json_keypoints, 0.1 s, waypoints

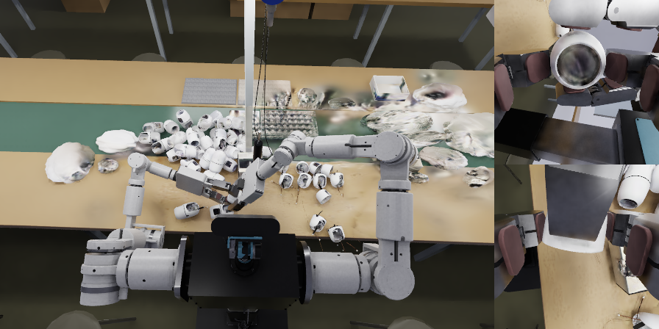R 392 51 170, 8 39 -92, 99 -14 3, 91. L 385 39 187, -26 -95 -20, -5 -19 98, 48. Camera -190 8 1415, 52 -1 -85, 2 -100 2
{"right": {"points": [382.1, 4.1, 280.4, 337.0, 58.9, 168.8, 446.9, 43.4, 172.1]}, "left": {"points": [416.2, 152.1, 210.5, 383.5, 32.1, 220.1, 386.9, 45.3, 153.2]}}

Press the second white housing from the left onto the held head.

{"right": {"points": [361.8, -54.4, 271.0, 318.7, 2.9, 160.0, 427.0, -21.2, 160.9]}, "left": {"points": [416.2, 152.2, 210.4, 384.0, 33.8, 211.7, 386.7, 43.5, 161.5]}}
